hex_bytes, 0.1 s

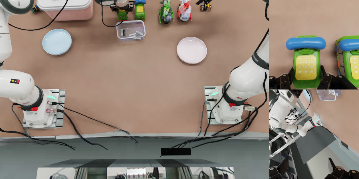R 285 711 688, -80 12 -59, 43 79 -43, 89. L -90 972 813, -4 95 31, 100 4 1, 61. Camera 1030, -1 96 28, 100 1 0

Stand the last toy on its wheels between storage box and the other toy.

8008008008008008000008038077FE80080080015B
